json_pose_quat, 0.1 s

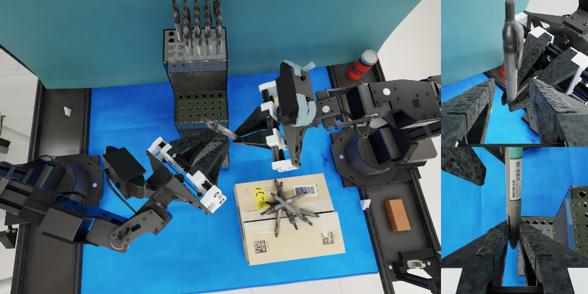R -4 -32 353, 1 87 -49, 100 -1 0, 7. L -18 10 392, 65 -76 2, -71 -61 35, 28. Camera -146 18 779, 29 -3 -96, -11 -99 0
{"right": {"position": [-0.004, -0.032, 0.353], "rotation": [0.355, -0.615, -0.606, -0.357], "gripper": 0.007}, "left": {"position": [-0.018, 0.010, 0.392], "rotation": [0.408, 0.680, -0.173, 0.584], "gripper": 0.028}}

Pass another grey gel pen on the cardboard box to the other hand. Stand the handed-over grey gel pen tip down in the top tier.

{"right": {"position": [-0.004, -0.031, 0.355], "rotation": [0.357, -0.614, -0.605, -0.359], "gripper": 0.000}, "left": {"position": [-0.008, 0.002, 0.395], "rotation": [0.405, 0.677, -0.167, 0.591], "gripper": 0.029}}
